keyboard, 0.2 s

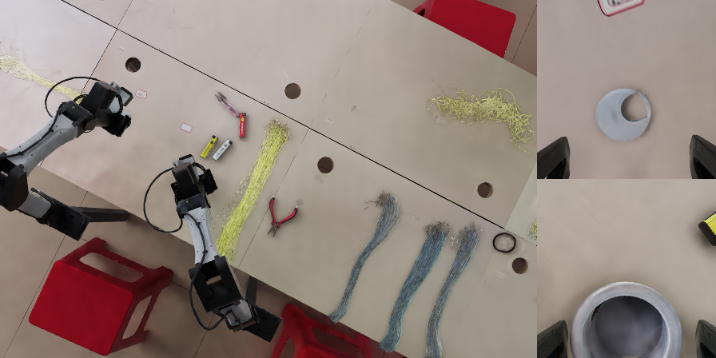R -211 1499 118, -14 92 37, 93 0 36, 79. L -444 1460 312, 14 97 21, 82 0 -57, 75. Camera 1523, 1 100 8, 100 -2 0

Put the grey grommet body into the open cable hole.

R> s1 x4
